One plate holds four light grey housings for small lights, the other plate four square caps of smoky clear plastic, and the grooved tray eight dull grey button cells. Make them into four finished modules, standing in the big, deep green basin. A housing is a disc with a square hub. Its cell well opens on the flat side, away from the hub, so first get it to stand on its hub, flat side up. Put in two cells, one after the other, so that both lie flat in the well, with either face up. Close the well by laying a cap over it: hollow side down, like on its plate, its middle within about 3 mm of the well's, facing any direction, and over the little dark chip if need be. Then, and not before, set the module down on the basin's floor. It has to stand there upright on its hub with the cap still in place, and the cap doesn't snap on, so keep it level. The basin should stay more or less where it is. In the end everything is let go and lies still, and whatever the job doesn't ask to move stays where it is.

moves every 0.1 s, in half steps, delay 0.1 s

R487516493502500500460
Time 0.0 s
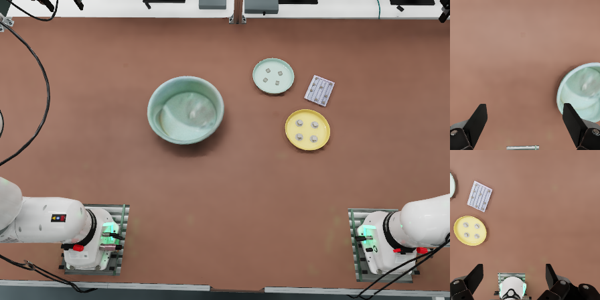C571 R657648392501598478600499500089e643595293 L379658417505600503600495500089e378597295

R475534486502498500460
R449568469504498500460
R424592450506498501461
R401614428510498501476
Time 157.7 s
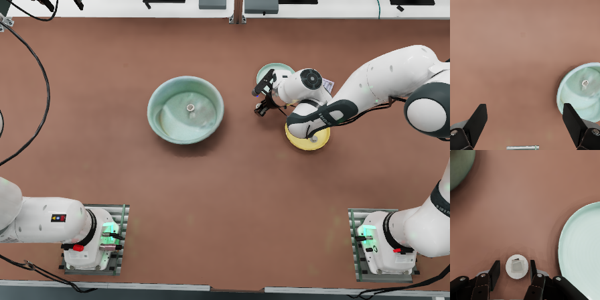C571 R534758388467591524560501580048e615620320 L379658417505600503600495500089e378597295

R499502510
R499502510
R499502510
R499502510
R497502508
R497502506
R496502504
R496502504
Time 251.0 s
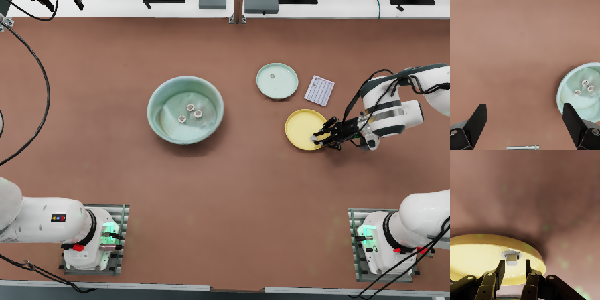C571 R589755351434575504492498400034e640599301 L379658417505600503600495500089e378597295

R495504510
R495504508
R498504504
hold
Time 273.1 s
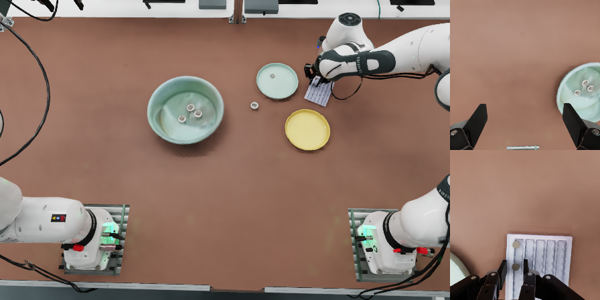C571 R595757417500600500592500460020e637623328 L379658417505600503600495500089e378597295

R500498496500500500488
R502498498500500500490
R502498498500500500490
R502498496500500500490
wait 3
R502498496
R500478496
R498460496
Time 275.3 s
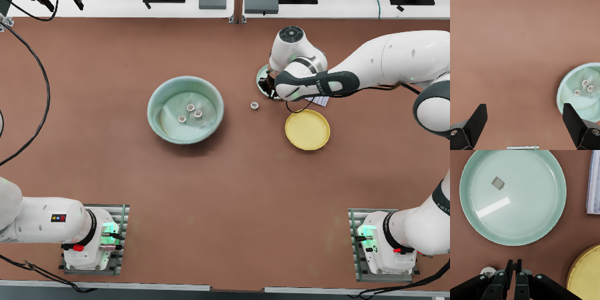C571 R543746393500600502592500461010e616618319 L379658417505600503600495500089e378597295

R418532492
R445542503
R471542513
R484536519
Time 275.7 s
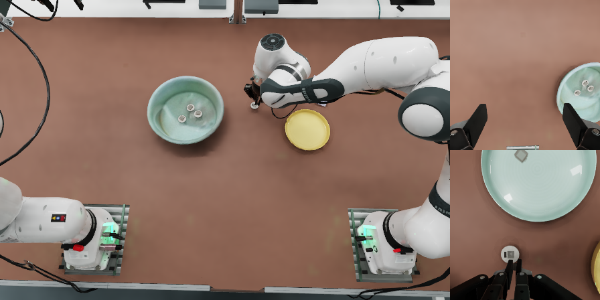C571 R532749388500600501592500461010e610622320 L379658417505600503600495500089e378597295

R488526521
R486520521
R484514519
R484510517
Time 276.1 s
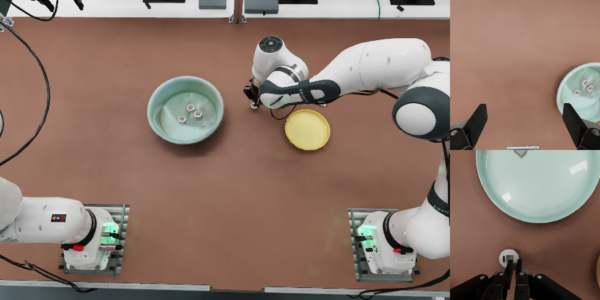C571 R532752388501600500592500460010e609624321 L379658417505600503600495500089e378597295

R485510515
R485508515
R486508515
R486508515
R486508515
R486508515
R486508515
R487508513
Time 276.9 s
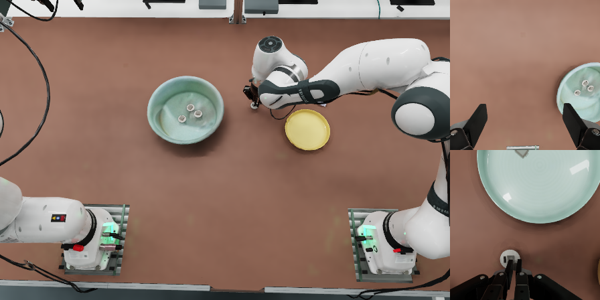C571 R531753389500600500592500460010e609625322 L379658417505600503600495500089e378597295

R491508509
R495506506
hold
hold
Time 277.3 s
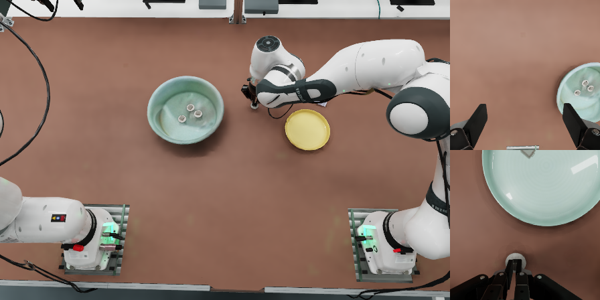C571 R529754391500600500592500460010e608627323 L379658417505600503600495500089e378597295

R504494498
R504494496
R504494496
R504494496
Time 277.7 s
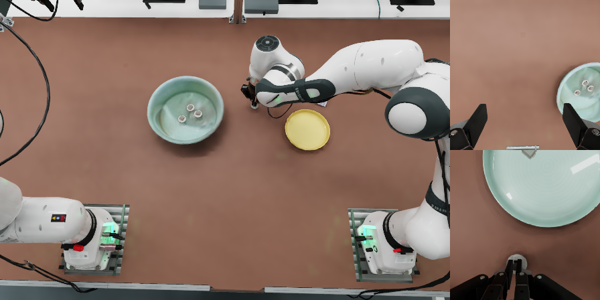C571 R529754391500600500592500460010e608628323 L379658417505600503600495500089e378597295

R504494496
R504494496
R504494496
R504494496
R504494496
R504494496
R504494496
R504496496
R502498496
R503500494
R503502494
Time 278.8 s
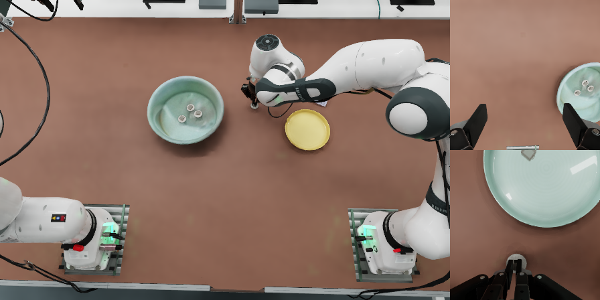C571 R529753391500600500592500460010e608627323 L379658417505600503600495500089e378597295

R503502494
R503504494
R502506496
R502508496
R500510498
R500510500
R500510500
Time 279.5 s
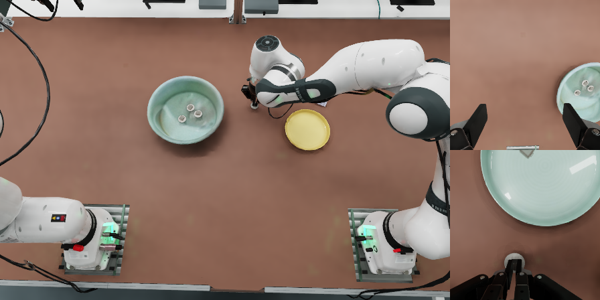C571 R530754390501600500592499460010e608627323 L379658417505600503600495500089e378597295

R498510502
R498510502
R498510504
R498510504
R498510504
R498510504
R496510504
R496510504
R494508503
R494506503
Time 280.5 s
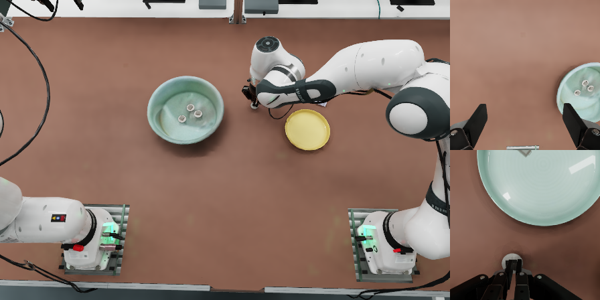C571 R530755390501600500592499460010e608627323 L379658417505600503600495500089e378597295

R494506503
R493506505
R493506505
R493506505
R493506505
R494506503
R494506503
R496506502
R496506502
R496506502
R496506502
R496506502
R496506502
R498506502
R498506502
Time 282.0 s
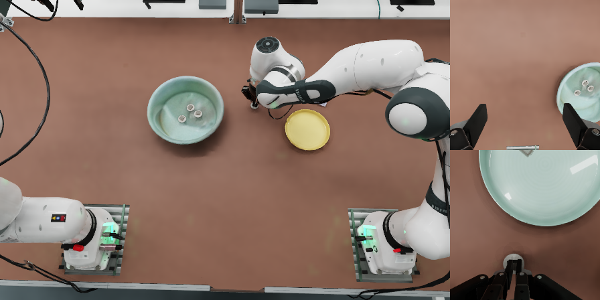C571 R530755390501600500592500460010e608627323 L379658417505600503600495500089e378597295

R498504502
hold
hold
hold
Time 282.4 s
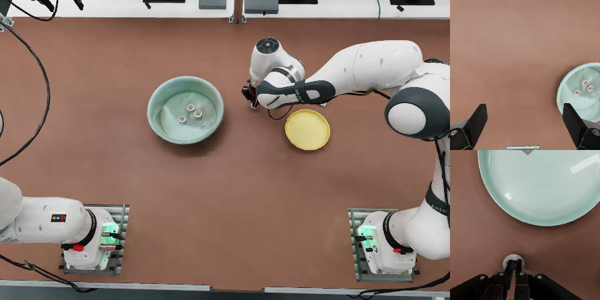C571 R530756390500600500592500460010e608628323 L379658417505600503600495500089e378597295

hold
hold
R500498504
R500498504
R500498504
R498498504
R498498504
R498498504
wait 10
R502500498500500500518
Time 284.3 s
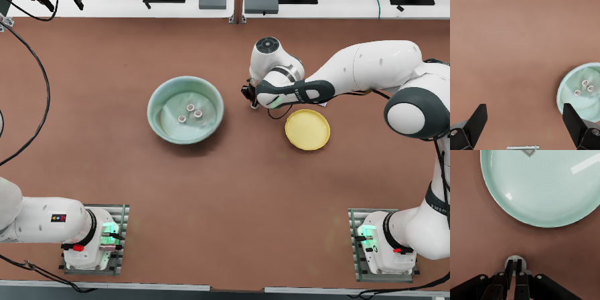C571 R529756391500600500592500460010e607628323 L379658417505600503600495500089e378597295

R502500498500500500518
R502500498500500500518
R502500498500500500510
hold
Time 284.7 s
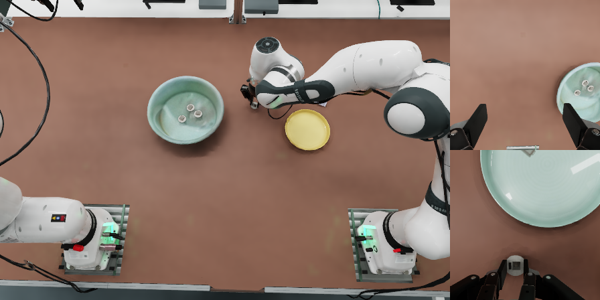C571 R529756391500600500592500460028e607628323 L379658417505600503600495500089e378597295

hold
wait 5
R504480500
R508460501
R546450521
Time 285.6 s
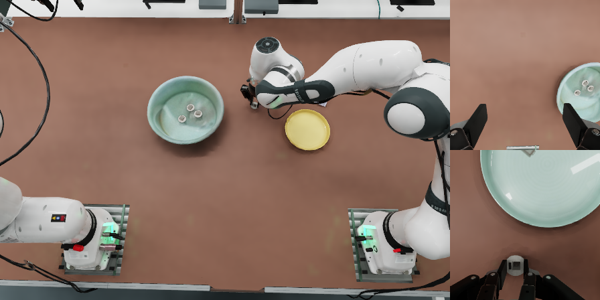C571 R529755391500600500592500460028e608628323 L379658417505600503600495500089e378597295

R587444539
R633454557
R664470564
R679482564
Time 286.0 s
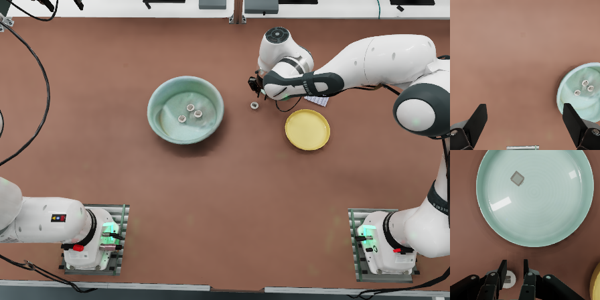C571 R540750399501600502592500461028e613625323 L379658417505600503600495500089e378597295

R675488559
R665488558
R657486560497500506500
R647486557497500506500
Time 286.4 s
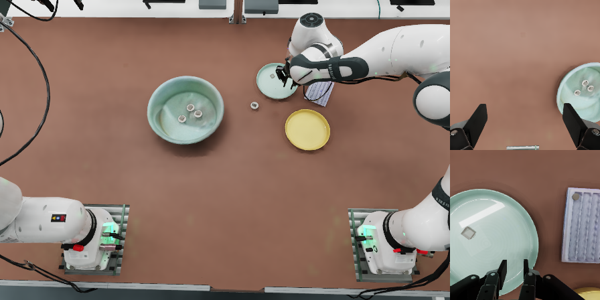C571 R568750411503600501592498460028e624622325 L379658417505600503600495500089e378597295

R641486556499500506500
R620486548499500506500
R600486544499502506500
R567490535499502506500
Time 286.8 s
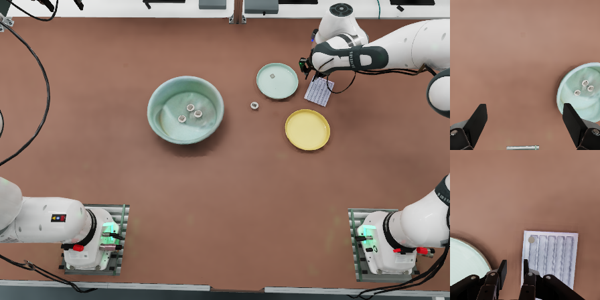C571 R592750420503600500592497461028e632622327 L379658417505600503600495500089e378597295

R541496528499500506500
R515510515499500508500
R497522508499500508500
R489528507499500508500
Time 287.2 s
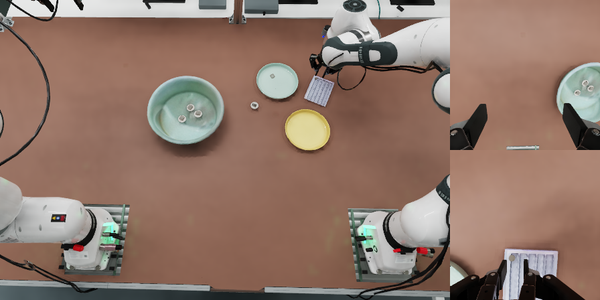C571 R601750424504600500592497461028e635622327 L379658417505600503600495500089e378597295

R487532507499502508500
R489528509499502508500
R491524511499502506500
R491516513501500506500
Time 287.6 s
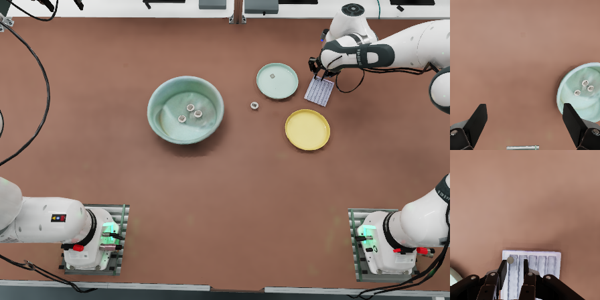C571 R600754423503600499592497461028e635624329 L379658417505600503600495500089e378597295

R490512515501500506500
R489508513501500506500
R491506513
R491504513
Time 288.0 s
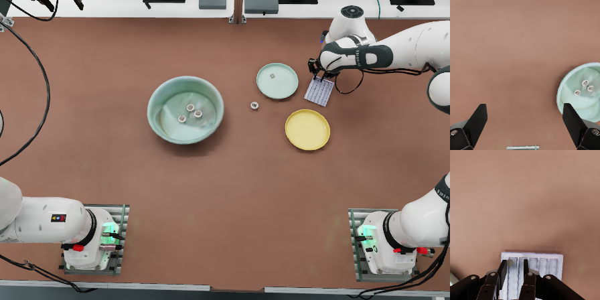C571 R600756423502600499592497461028e635625330 L379658417505600503600495500089e378597295

R491504513
R491502513
R491502513
R491502509
R491502507
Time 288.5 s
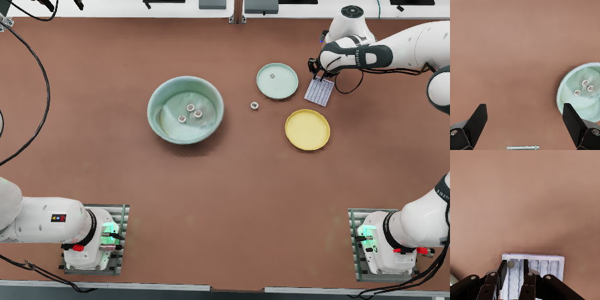C571 R600756423502600500592498461028e635626330 L379658417505600503600495500089e378597295

R491502507
R491500507
R491500507
R491500507
R491500505
R493500505
R496500504
